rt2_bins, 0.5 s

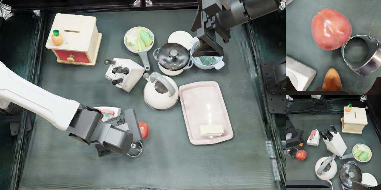R 41 -133 283, 10 73 -68, 99 -12 3, 74. L -151 141 20, 8 -24 -97, -98 -20 -3, 51. Camera -285 20 770, 36 -1 -93, -7 -100 -1

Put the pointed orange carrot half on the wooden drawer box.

0 128 128 128 128 128 128 0 128 128 118 128 128 127 76
